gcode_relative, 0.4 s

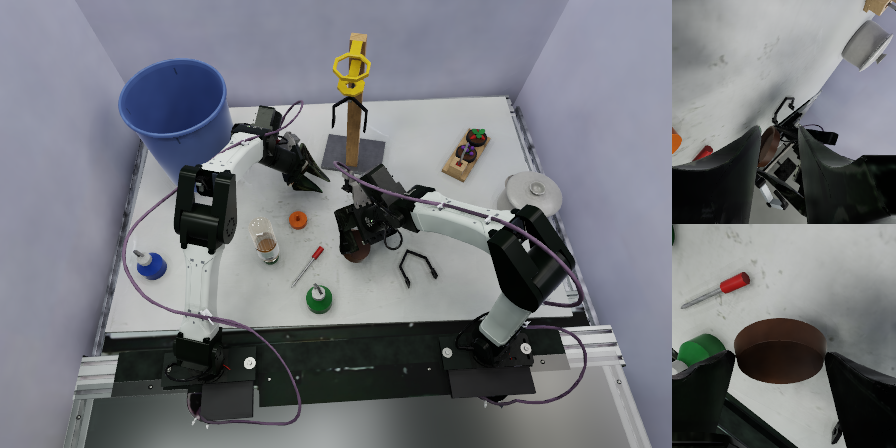R 261 -34 68, 22 49 -85, 49 -81 -33, 83. L 424 43 85, 1 -76 -65, 34 -60 72, 32. Camera -158 35 957, 47 -2 -88, -5 -100 0

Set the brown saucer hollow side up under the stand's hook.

T1 G91 G1 X6.8 Y-1.7 Z2.9 A8.9 B-3.6 C-1.7 S42.7
T2 G91 G1 X-37.7 Y-13.8 Z24.5 A-5.2 B5.9 C-2.2 S31.6
